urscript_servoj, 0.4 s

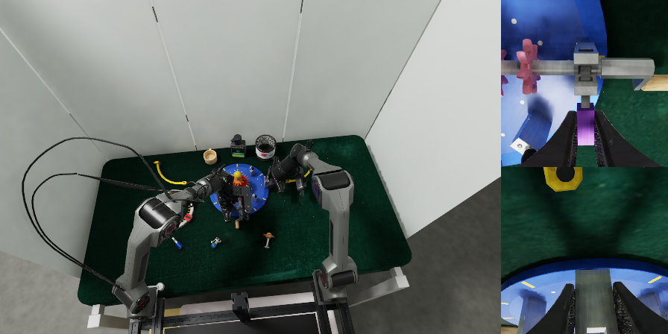R joints 7 128 -83 37 52 73, 407 -150 40, 0 49 -87, -100 0 0, 28. L joints -43 124 -86 -4 55 50, 299 17 58, 1 -5 -100, -100 -1 -1, 12. Camera -141 -42 1051, 53 -3 -85, -8 -100 -1
servoj([0.1234, 2.2268, -1.4408, 0.6373, 0.9152, 1.2738]) # right
rq_move(184) # right
servoj([-0.7452, 2.1595, -1.5060, -0.0623, 0.9582, 0.8678]) # left
rq_move(225) # left

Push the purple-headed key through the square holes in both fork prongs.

servoj([0.1295, 2.2178, -1.4315, 0.6520, 0.9063, 1.2663]) # right
rq_move(201) # right
servoj([-0.7712, 2.1867, -1.5600, -0.0439, 0.9902, 0.8281]) # left
rq_move(254) # left
